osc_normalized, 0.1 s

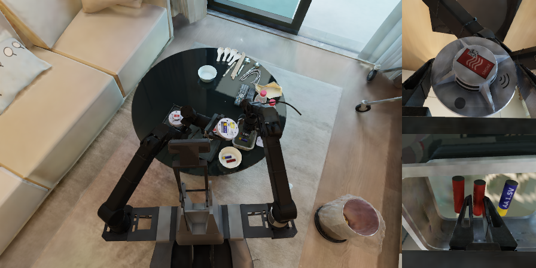R 439 -265 18, 0 0 -100, -93 37 0, 13. L 326 -132 269, -47 -87 16, 87 -49 -10, 96. Camera -144 -14 1129, 47 -1 -88, -2 -100 0

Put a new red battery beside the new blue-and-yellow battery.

[0.002, 0.002, 0.014, 0.000, 0.000, 0.000, 1.00, 0.000, 0.000, 0.000, 0.000, 0.000, 0.000, -0.09]
